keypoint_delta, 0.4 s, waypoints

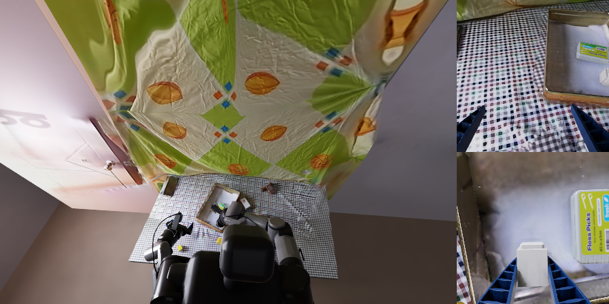R -41 1307 455, -28 94 19, 57 0 82, 31. L -267 1213 419, 26 59 77, 95 -2 -31, 101. Camera 1338, 0 78 63, 100 -1 0

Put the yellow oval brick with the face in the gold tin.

R500501500490499482510500513
